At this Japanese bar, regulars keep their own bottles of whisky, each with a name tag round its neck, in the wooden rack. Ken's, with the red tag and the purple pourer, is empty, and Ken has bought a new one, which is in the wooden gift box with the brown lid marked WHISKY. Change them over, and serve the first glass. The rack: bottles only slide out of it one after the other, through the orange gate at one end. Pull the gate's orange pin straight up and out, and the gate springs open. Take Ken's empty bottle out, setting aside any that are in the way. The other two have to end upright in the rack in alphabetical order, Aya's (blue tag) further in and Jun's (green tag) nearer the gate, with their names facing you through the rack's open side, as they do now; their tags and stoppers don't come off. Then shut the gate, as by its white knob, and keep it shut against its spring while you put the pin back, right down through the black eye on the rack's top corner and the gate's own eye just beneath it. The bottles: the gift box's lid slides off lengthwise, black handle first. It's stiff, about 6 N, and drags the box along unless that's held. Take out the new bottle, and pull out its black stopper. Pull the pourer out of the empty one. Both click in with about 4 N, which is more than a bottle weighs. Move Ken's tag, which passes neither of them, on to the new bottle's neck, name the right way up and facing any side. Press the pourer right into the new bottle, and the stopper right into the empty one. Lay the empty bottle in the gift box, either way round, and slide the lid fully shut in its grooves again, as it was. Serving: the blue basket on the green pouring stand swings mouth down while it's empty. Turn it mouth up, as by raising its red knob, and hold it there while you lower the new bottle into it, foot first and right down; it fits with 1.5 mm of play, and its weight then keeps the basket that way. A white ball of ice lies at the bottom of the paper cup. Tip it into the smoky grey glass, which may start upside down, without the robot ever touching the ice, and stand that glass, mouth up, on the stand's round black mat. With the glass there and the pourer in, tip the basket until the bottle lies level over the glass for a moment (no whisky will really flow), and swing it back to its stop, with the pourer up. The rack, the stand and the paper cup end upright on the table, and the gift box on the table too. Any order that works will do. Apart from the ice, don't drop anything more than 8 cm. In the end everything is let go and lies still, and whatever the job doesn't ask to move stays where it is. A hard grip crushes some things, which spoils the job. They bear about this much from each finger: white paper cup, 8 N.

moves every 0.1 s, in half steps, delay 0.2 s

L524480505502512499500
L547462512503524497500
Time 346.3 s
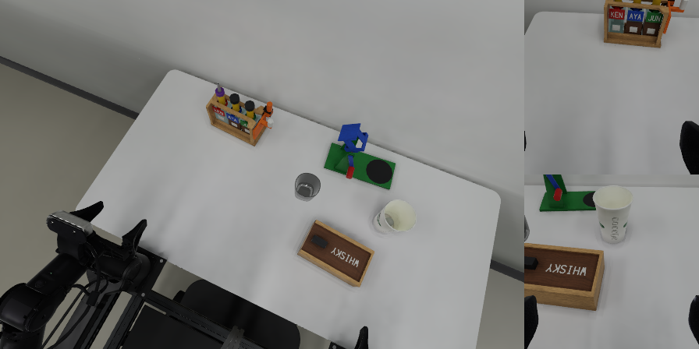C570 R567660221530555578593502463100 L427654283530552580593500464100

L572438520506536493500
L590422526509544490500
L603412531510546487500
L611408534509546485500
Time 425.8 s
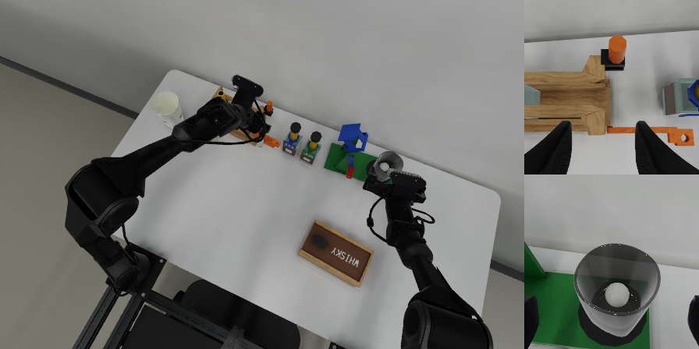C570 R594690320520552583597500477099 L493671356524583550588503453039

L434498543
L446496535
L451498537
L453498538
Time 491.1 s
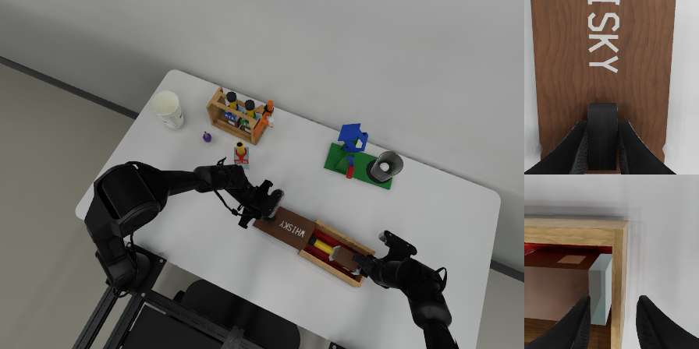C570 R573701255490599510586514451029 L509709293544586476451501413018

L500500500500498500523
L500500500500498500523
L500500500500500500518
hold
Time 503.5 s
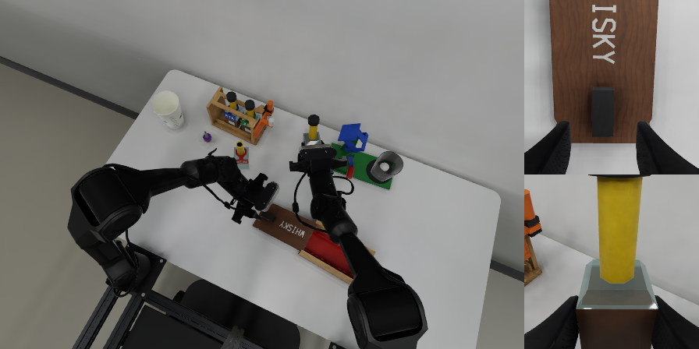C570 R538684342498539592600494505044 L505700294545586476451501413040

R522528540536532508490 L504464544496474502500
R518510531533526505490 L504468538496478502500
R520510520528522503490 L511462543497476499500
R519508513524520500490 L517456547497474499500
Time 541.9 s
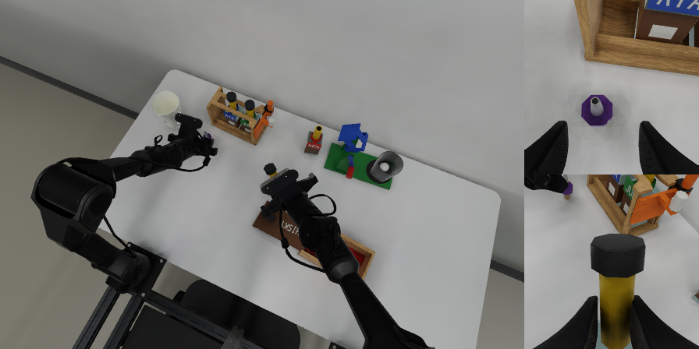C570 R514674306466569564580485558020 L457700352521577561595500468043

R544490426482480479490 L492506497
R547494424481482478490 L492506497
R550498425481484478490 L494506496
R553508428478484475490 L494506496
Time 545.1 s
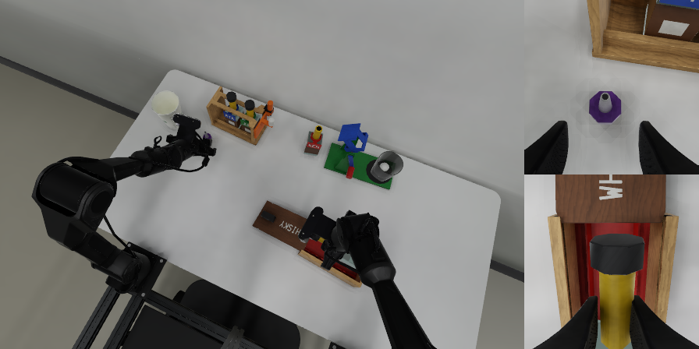C570 R548689270501600499550500586020 L456701352520577561595500469043

hold
R501512497497498497490
R501524497495498494490
R501532497495498489490
R501536497495500489490
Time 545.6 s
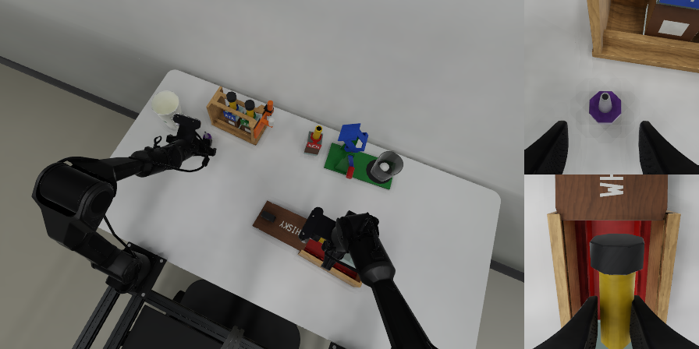C570 R549691270504600497549501587020 L456701352520577561595500469043

R500540500499502492490
R499544503
R497546503
R497548503
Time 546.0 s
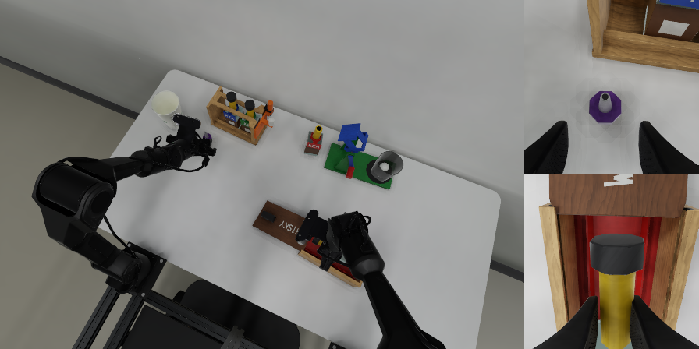C570 R549697269508599494549501587020 L456701352520577561595500469043

R498546501
R499540503
R499528503
R499522503
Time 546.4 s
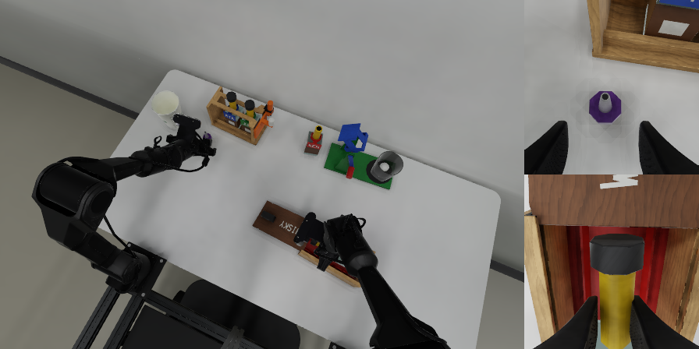C570 R549704269509599495548501588020 L456701352520577561595500469043

R498520501
R500522500
R500522500
R498522501
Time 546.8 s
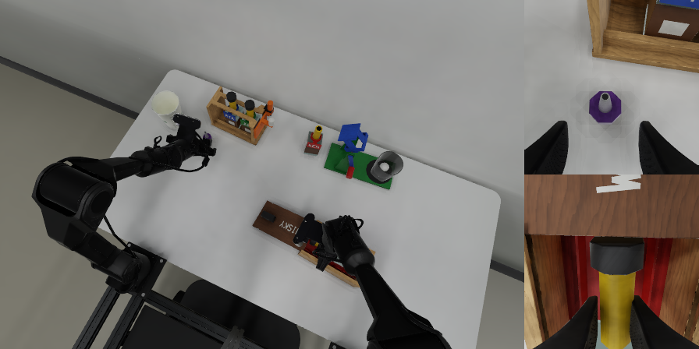C570 R549706269509599494548501588020 L456701352520577561595500469043

R498522501
R500516500
R500510500
R500506500
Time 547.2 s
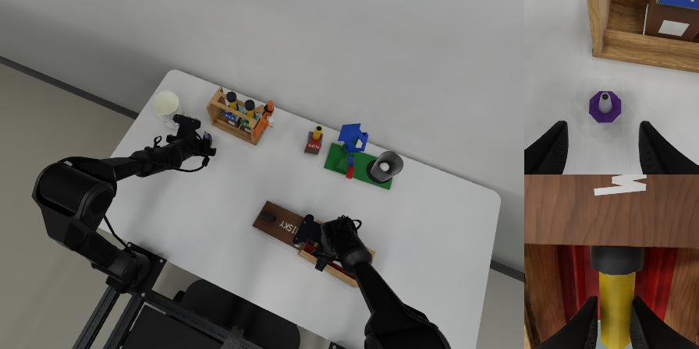C570 R549709269509599495548500588020 L456701352520577561595500469043

R500506500
R499504498
hold
hold
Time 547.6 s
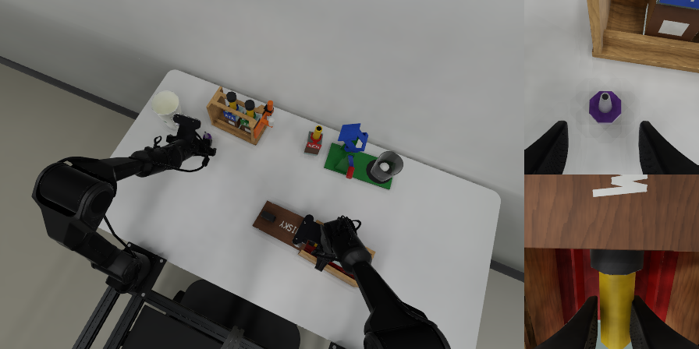C570 R549710269509600495549500587020 L456701352520577561595500469043

hold
hold
R500500500500500500516 L504512509
R500500500500500500516 L506524519
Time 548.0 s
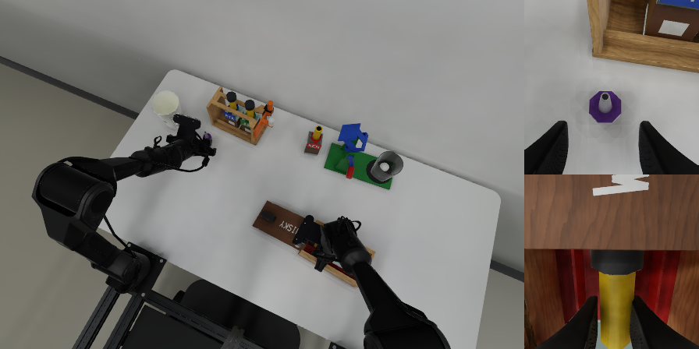C570 R549710269509600495549500587021 L456701352520577560595500469043

R500500500500500500513 L510530526
L513526534
R496470502 L514524536
R492440501 L514522536505502498500
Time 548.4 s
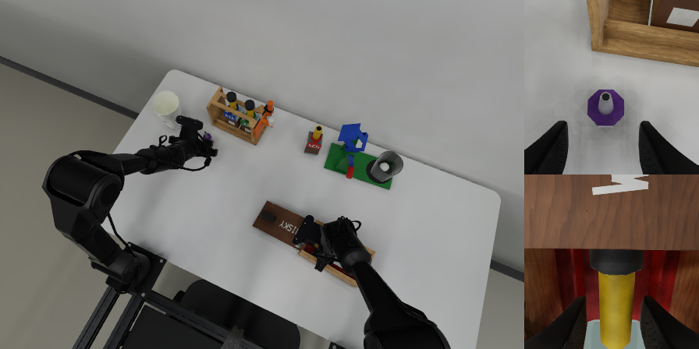C570 R549710269509600495549500587035 L457707355519578559595500469043

R493446503 L510512526
R498436505506496495500 L508500518
R501430506515494489500 L506494513
R506434513526488484500 L505492511
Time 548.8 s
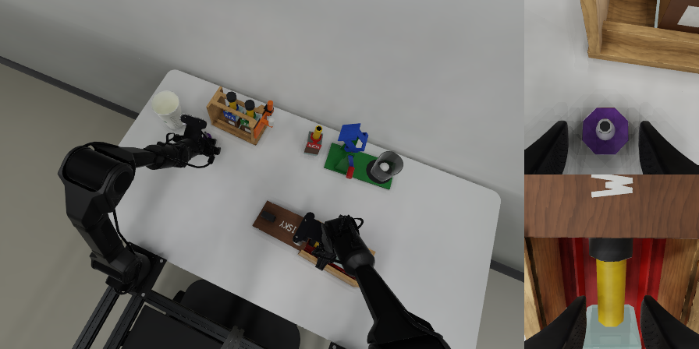C570 R549703270509600497549498587035 L458711357520578560595501468043

R511444519533486481500 L504492509
R517464529536482482500 L503492507502500499460
R521476541537480486500 L503494507502500499460
R524484555539474489500 L502496504502500499472
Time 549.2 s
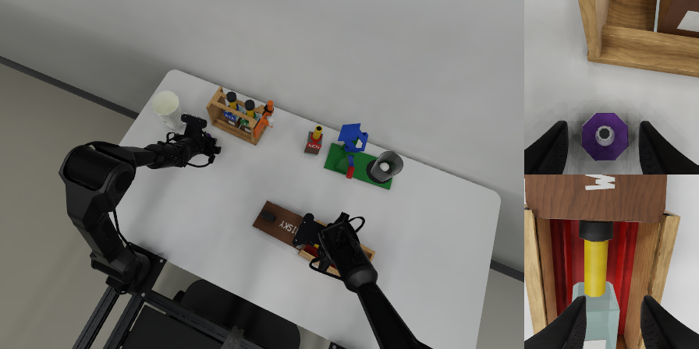C570 R551694274520597516539477589035 L458710358520577560595500468027

R526490563538470492500 L501498502500500500476
R529494566534466494500 L500500500500500500476
R532496567532464494500 L500500500500500500476
R530498563530460493500 L507474497
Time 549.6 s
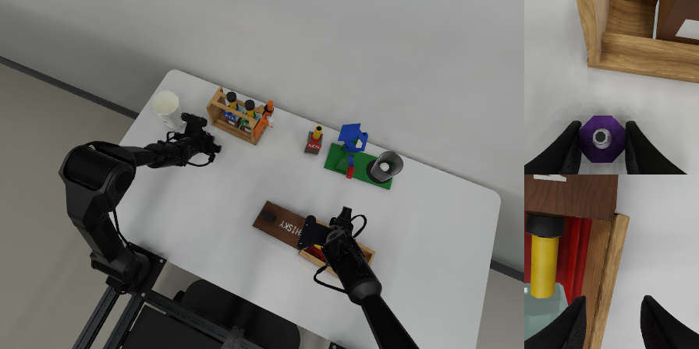C570 R555693282520591535526460588035 L458710359520577561595500468025

R529502560528460494500 L513448494499502498490
R524504549524462494500 L536438488498510496490
R518506540521466493500 L562438481496514491490
R515506535519470494500 L573448476495518489490
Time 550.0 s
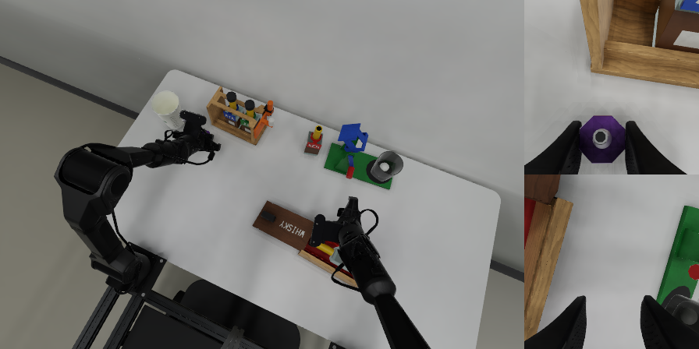C570 R560693292512584553507446584035 L459704359521577561595500468025

R514504531517472495500 L577452470493518490490
R513502529517474495500 L575450467494518492490
R514502527517474495500 L576448464494518492490
R509502520513480494500 L558460472495512494490
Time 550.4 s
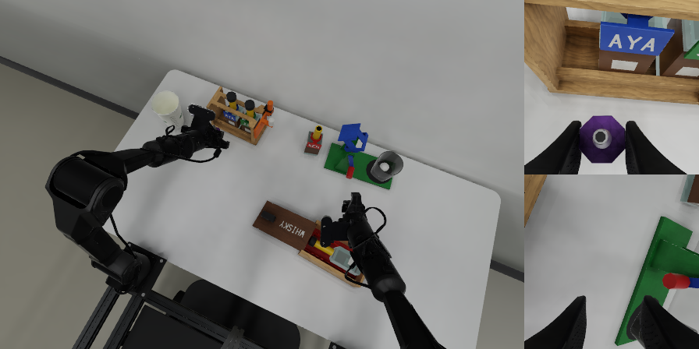C570 R563693297505577563493437577035 L471697356530577557591494459025

R508502518513482494500 L557458477497512499490
R512500521515480494500 L564454481500514504490
R515498524517480495500 L572446481501516506490
R511500519514486498500 L554456485501512506490
